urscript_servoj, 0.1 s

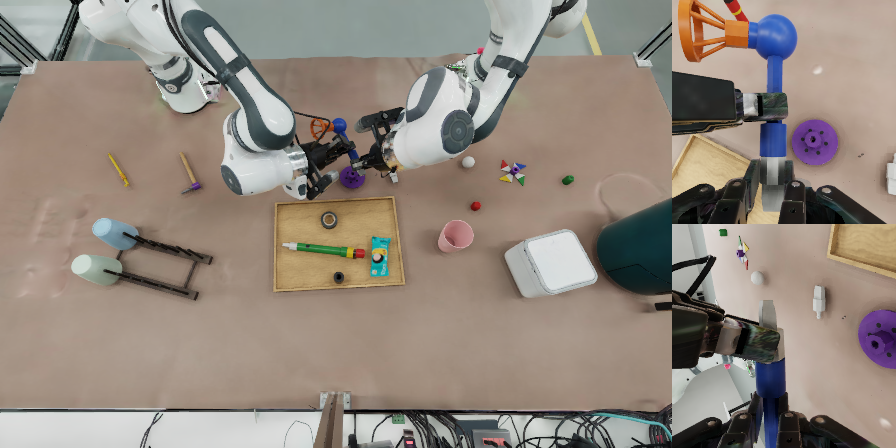R joints 36 26 5 -108 71 113 -26, 337 46 193, -54 70 -47, 8 -51 -86, 14. L joints -40 14 0 -116 -39 124 142, 390 78 190, -31 -41 -86, -45 86 -25, 21. Camera 829 28 933, -34 -2 -94, 0 100 -2
servoj([0.6257, 0.4594, 0.0897, -1.8828, 1.2328, 1.9791, -0.4482]) # right
rq_move(213) # right
servoj([-0.6915, 0.2508, 0.0050, -2.0177, -0.6845, 2.1631, 2.4751]) # left
rq_move(192) # left

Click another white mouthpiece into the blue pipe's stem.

servoj([0.6251, 0.4583, 0.0887, -1.8841, 1.2374, 1.9845, -0.4491]) # right
rq_move(255) # right
servoj([-0.6887, 0.2553, 0.0017, -2.0092, -0.6901, 2.1499, 2.4798]) # left
rq_move(255) # left
